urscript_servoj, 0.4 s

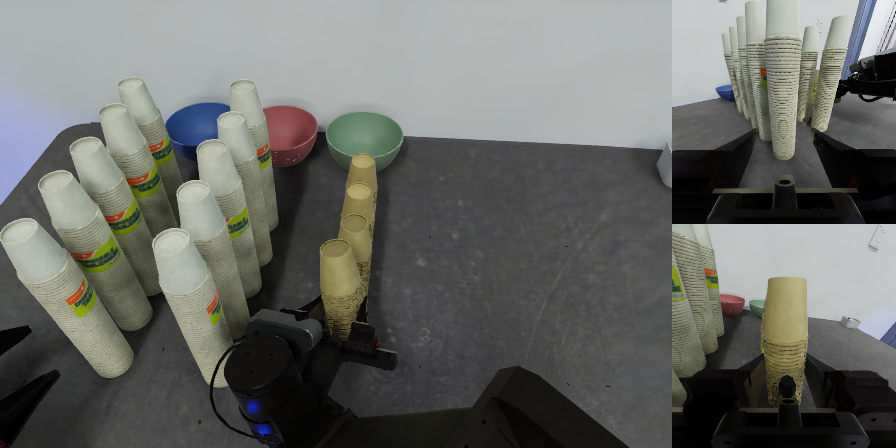R joints 53 124 63 43 68 6, 405 -28 107, 95 -27 -15, -24 -95 20, 45. L joints 40 95 16 56 77 23, 298 328 102, 77 -63 -11, -63 -77 0, 76. Camera 72 -47 607, 68 7 -73, 10 -100 0
servoj([0.9321, 2.1703, 1.0940, 0.7419, 1.1864, 0.1116]) # right
rq_move(123) # right
servoj([0.6983, 1.6510, 0.2838, 0.9717, 1.3498, 0.4058]) # left
rq_move(34) # left

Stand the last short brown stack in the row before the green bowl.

servoj([0.9094, 2.3285, 1.0621, 1.1650, 1.1432, 0.0454]) # right
rq_move(144) # right
